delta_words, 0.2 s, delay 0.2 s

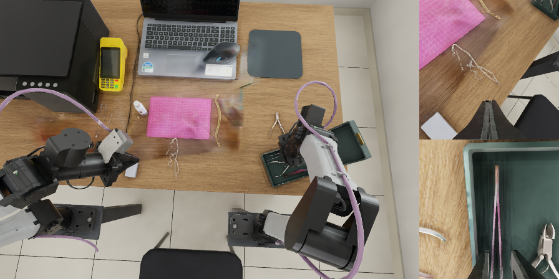R 261 783 140, 9 100 4, 31 1 -95, 17. L -205 639 93, 67 72 20, 59 -35 -73, 0. Camera 808, 0 97 23, 100 0 0

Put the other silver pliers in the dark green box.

R right 1 up 23 away 1 tipnear 1 open 1 L right 0 tipaway 0
